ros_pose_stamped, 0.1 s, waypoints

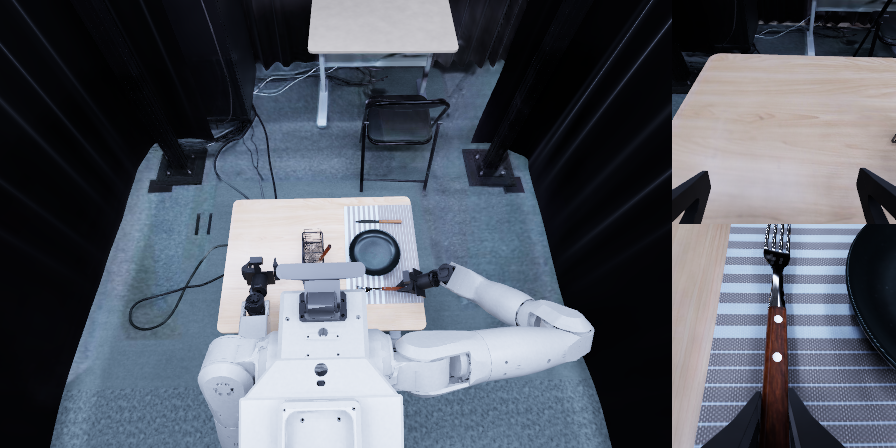R 360 -272 31, 1 76 -65, 100 0 1, 16. L 448 252 120, 93 2 -37, 2 -100 0, 89. Camera -145 -33 1453, 49 0 -87, -2 -100 -1
right_pose: {position: {x: 0.3600, y: -0.2715, z: 0.0314}, orientation: {x: -0.642, y: -0.644, z: -0.297, w: 0.292}}
right_gripper: {position: 0.0158}
left_pose: {position: {x: 0.4483, y: 0.2521, z: 0.1203}, orientation: {x: -0.828, y: -0.010, z: -0.561, w: 0.005}}
left_gripper: {position: 0.0892}

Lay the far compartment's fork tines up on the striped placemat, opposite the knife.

right_pose: {position: {x: 0.3592, y: -0.2703, z: 0.0246}, orientation: {x: -0.645, y: -0.642, z: -0.294, w: 0.293}}
right_gripper: {position: 0.0000}
left_pose: {position: {x: 0.4483, y: 0.2521, z: 0.1196}, orientation: {x: -0.828, y: -0.010, z: -0.561, w: 0.005}}
